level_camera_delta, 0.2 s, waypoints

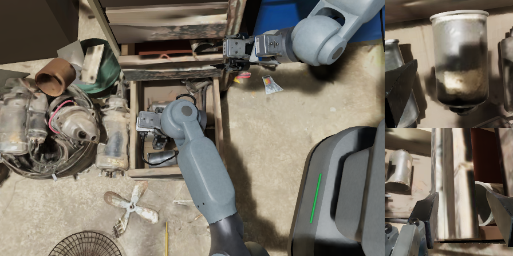R 53 731 411, -66 70 28, -5 -41 91, 46. L -131 957 264, -33 93 16, 6 -15 99, 86. Camera 1187, -1 96 27, 100 1 0

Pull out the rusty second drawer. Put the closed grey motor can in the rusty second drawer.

R502519507500501499499 L498532501499500500499
